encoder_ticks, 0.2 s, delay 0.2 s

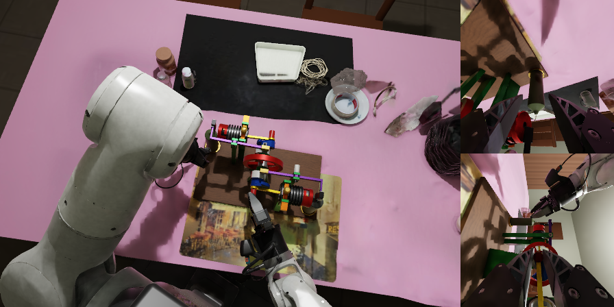R joints -68 -35 8 -113 -52 15 -28, 322 27 136, 59 81 -1, 1 1 100, 14. L joints -40 -99 107 -131 0 36 22, 381 233 119, 56 -7 -83, 14 99 0, 46. Camera 152 -5 960, 28 17 -95, 53 -85 0
1277,1655,2140,763,1459,2213,1729,14,1594,923,3263,558,2042,2460,2299,46

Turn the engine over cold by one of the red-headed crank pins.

1282,1671,2145,740,1461,2215,1735,0,1594,923,3263,558,2042,2460,2299,46
